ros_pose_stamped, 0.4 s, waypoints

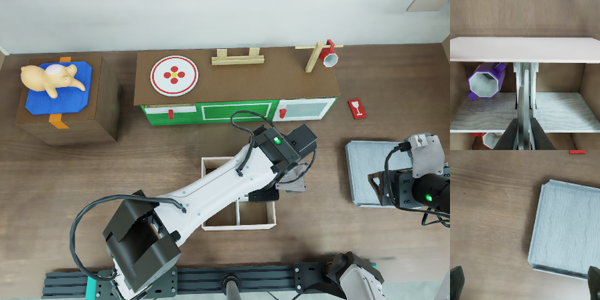R 205 -332 240, 49 5 -87, 11 -99 1, 84. L 217 -59 132, 0 0 -100, -100 -1 0, 6. Camera 68 28 791, 35 -1 -94, -3 -100 0
right_pose: {position: {x: 0.2047, y: -0.3322, z: 0.2400}, orientation: {x: -0.965, y: -0.055, z: -0.257, w: 0.012}}
right_gripper: {position: 0.0839}
left_pose: {position: {x: 0.2167, y: -0.0589, z: 0.1323}, orientation: {x: -0.712, y: 0.702, z: 0.000, w: 0.001}}
left_gripper: {position: 0.0063}

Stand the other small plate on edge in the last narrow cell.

right_pose: {position: {x: 0.2047, y: -0.3322, z: 0.2400}, orientation: {x: -0.965, y: -0.056, z: -0.256, w: 0.012}}
right_gripper: {position: 0.0845}
left_pose: {position: {x: 0.2154, y: -0.0566, z: 0.0993}, orientation: {x: -0.711, y: 0.703, z: 0.000, w: 0.001}}
left_gripper: {position: 0.0000}
